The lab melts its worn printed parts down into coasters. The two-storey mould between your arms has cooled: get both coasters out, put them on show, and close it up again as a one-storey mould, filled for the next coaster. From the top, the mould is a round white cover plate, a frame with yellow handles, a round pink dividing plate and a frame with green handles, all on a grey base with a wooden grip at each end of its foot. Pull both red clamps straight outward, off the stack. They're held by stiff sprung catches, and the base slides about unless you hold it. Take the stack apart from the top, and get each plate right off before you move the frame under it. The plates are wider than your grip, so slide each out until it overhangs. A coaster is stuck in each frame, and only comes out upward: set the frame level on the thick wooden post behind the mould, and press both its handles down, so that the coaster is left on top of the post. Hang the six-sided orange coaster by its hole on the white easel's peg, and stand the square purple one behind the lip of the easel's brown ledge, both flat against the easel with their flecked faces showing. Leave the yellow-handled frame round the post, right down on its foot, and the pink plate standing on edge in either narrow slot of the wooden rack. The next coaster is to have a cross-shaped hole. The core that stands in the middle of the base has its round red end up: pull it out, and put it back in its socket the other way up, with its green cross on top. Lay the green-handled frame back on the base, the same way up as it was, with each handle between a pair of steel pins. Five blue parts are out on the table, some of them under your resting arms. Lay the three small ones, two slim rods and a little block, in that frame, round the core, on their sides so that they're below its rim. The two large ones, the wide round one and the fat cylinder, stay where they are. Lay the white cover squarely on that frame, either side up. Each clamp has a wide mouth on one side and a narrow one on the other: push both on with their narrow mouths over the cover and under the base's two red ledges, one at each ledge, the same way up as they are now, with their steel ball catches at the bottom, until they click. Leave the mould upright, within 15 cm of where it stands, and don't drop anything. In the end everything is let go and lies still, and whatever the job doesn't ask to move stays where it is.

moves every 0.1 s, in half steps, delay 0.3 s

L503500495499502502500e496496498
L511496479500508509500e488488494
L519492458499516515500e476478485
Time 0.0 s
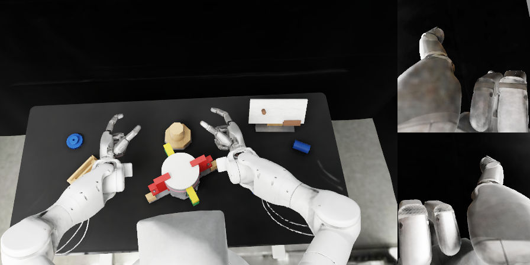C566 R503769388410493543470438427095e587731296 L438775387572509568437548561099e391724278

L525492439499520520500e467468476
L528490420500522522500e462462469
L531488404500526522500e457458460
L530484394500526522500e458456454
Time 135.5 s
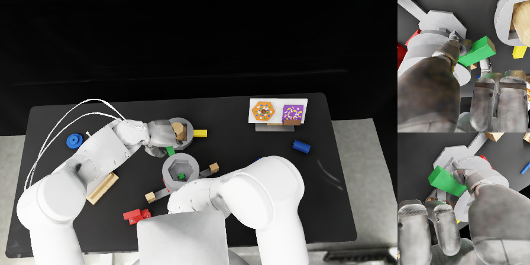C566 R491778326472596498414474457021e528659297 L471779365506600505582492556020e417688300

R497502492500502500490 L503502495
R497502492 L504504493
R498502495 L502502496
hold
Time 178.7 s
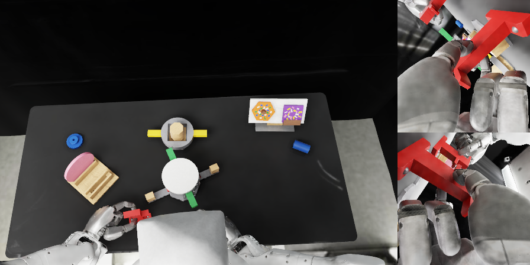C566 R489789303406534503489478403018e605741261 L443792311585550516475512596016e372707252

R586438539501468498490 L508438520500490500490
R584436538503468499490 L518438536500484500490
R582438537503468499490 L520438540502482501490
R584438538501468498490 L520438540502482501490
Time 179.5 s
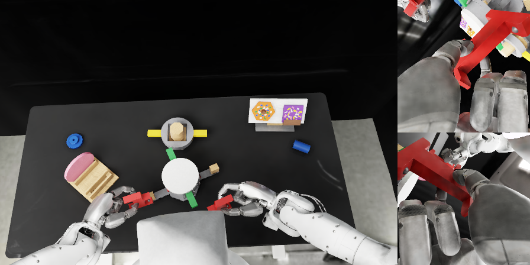C566 R515762315411534470524479405018e617714257 L448769320582550527462512592016e369699242

hold
L501502503e501502503
L503512511499500502490e503510513
L511526519500500504490e505522525
L517534524500498504490e508534533
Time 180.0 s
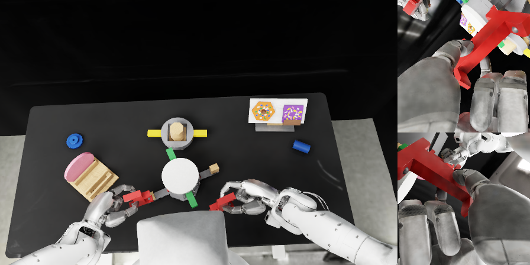C566 R516761315411534469524479405018e617713257 L448768320582550528462512592016e369700243

L523540525499494502490e510544532
L525538526499492497490e513552527
L522536523498492495490e513554518
L518530518500492496490e512546511
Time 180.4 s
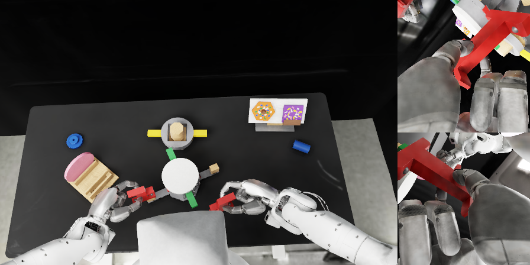C566 R516761315411534469524479405018e617713257 L450773325580552530460510591016e370705248

L512520508499494497490e508530506
L506508501e504512502
hold
hold
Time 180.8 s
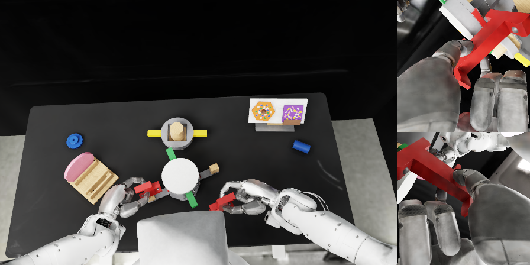C566 R516761315411534469524479405018e617713257 L454780330580550535455511588016e373714251

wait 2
R501504507e498506504
R504514527e493520514
R505528552501502503490e485536528
R500536570e478548543
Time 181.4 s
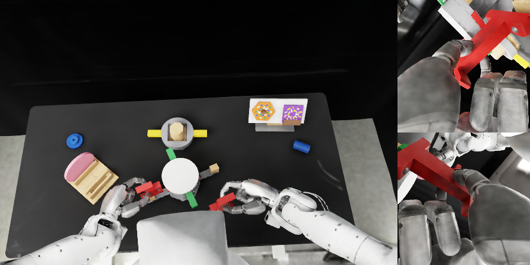C566 R516761315411534470524479405018e617714258 L454780330579550535454512588016e373715252

R494540582e468554553
R489542591501500503490e458556564
R483540590e452548568
R474534586501496503490e446540571
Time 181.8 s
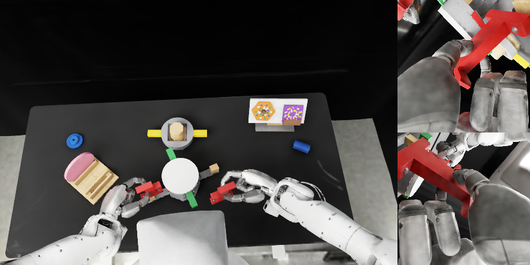C566 R517768328410533471523479405018e613721264 L454780330579550535454512588016e373715252

R471526579e443532567
R472518569501496498490e449522557
R475510548e459512544
R485504526503496499490e476504526
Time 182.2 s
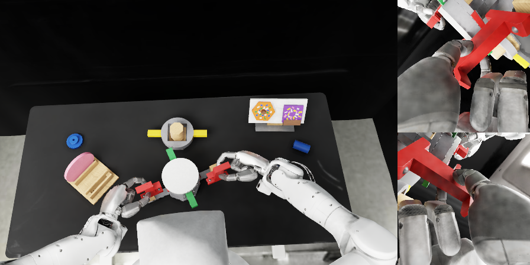C566 R513777347410533470524480405018e603731278 L454780330579550535454511588016e373715252

R493500510e490502511
hold
hold
hold
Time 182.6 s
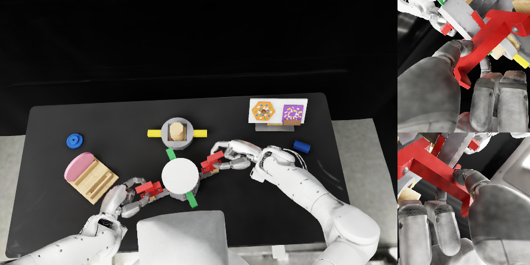C566 R509779356411534468526481406018e596733286 L454780330579550535454511588016e373715252

hold
R495500497 L505500503
R489500495 L512500506
R486500493 L514498507
R487500495 L514498507
R487500495 L512500506
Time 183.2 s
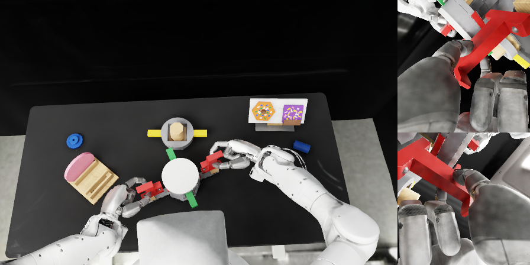C566 R508779355411534468527481406018e596733286 L455780330579550535454512588016e373716252

R489500495 L509500505e504516497
R491500495e498514490 L509500505e504516493
R493502496e498514490 L509504500
R491502495 L508500502
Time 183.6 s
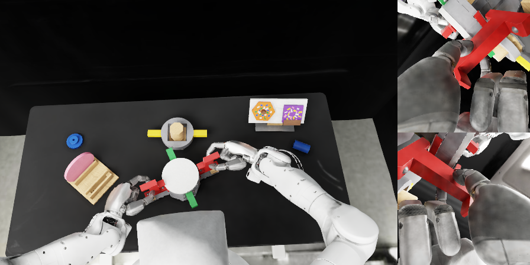C566 R506779354411534468527481406018e595734286 L458780332579550535454511588016e374717254

R492500498 L507500504
R493500496 L507500504
R493500496 L507500504
R491500495 L508500502e503514495
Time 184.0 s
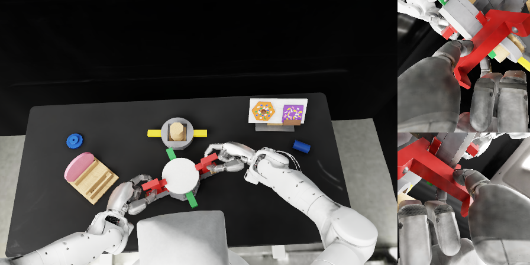C566 R504779353411534468526481406018e595736285 L459780333579550535454512588016e375719254

R491500495 L508500502e504516493
R493500496 L508500502
R493500496 L510500503
R491500495e497512492 L508500502
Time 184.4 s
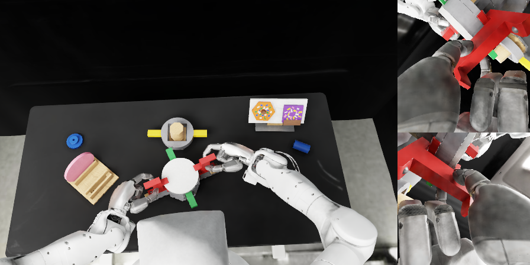C566 R503779353411534468526481405018e595736285 L461780334579550535454511588016e375721254

R491500495e497514492 L507500504
R493500496 L505500503
L504500500e502512492
Le500510491
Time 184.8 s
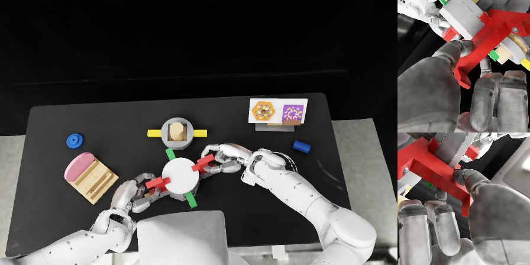C566 R501779352411534468526481405018e595737284 L462780334579550535454512588016e376722254

hold
hold
hold
hold
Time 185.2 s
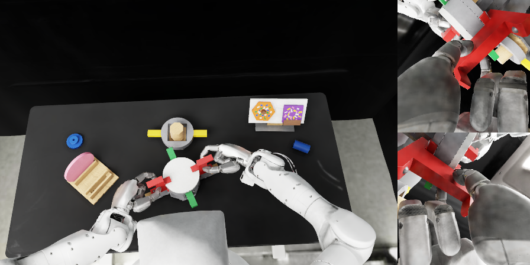C566 R501779352411534468526481406018e594738284 L463780334579550535454511588016e376723254

hold
R500500500499500502527 L500500500500500500529
R500500500499500502527 L500500500500500500529
R500500500500500500519 L500500500500500500522
hold
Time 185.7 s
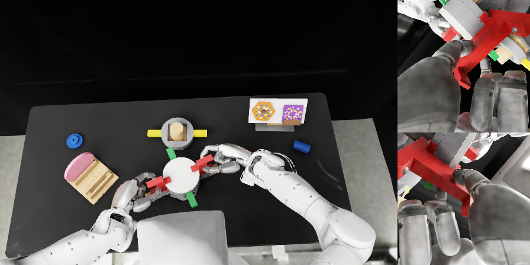C566 R501779352411534468526481406020e594738284 L463780334579550535454511588018e376723254

hold
hold
hold
R522460509 L478458491
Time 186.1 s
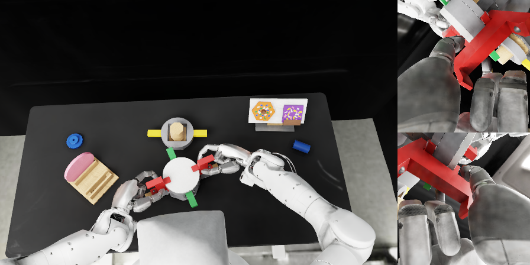C566 R500779352411533468527481406039e595737284 L463780334579550535454511588040e376722253

R545418518 L455418482
R547402522 L452404484
R538400517 L458400485
R520442510 L474442494
R505486503 L491488500
hold
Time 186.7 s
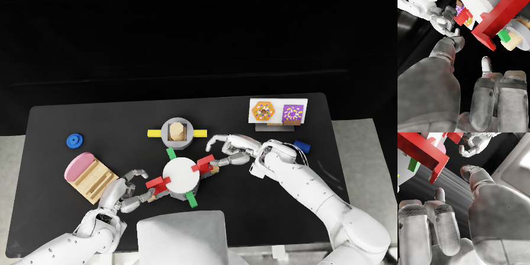C566 R508762355411533468527480406039e600731283 L456763331580549535454512588040e371713245

hold
hold
hold
hold
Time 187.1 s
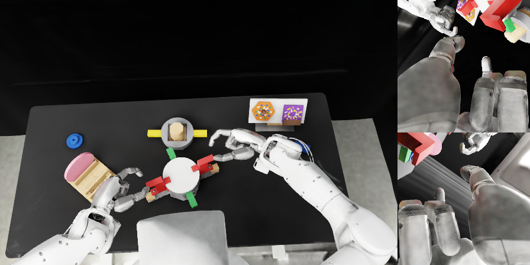C566 R510758356411534468526481406039e602729282 L454759330579550535454511588040e369708241

hold
hold
hold
hold
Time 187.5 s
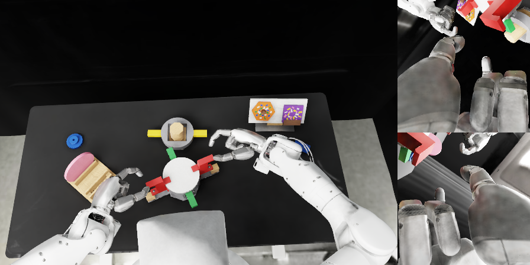C566 R510758356411534468527481406039e602729282 L454759330579550535454511588040e369708241

hold
hold
hold
hold
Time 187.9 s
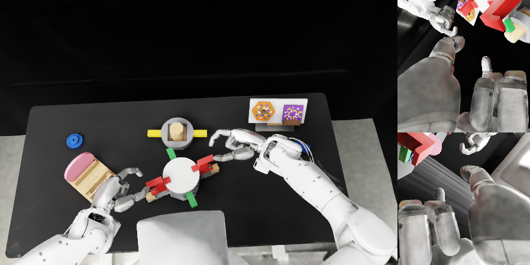C566 R510758356411534468527481406039e602729282 L454759330579550535454511588040e369708241

done
